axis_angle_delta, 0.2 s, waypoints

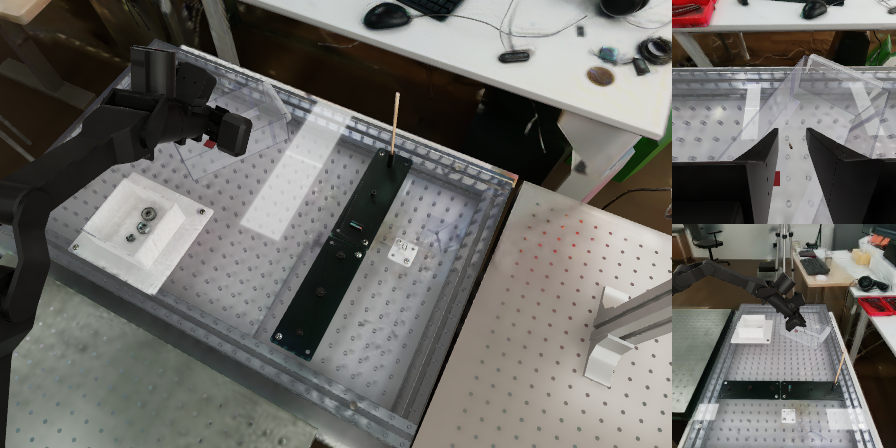R 592 277 59, 72 17 -68, 23 -97 -1, 25. Camera 320 -219 685, 34 29 -89, 64 -77 0

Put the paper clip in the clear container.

position: 0.0 -0.1 0.4; gripper: 2.3
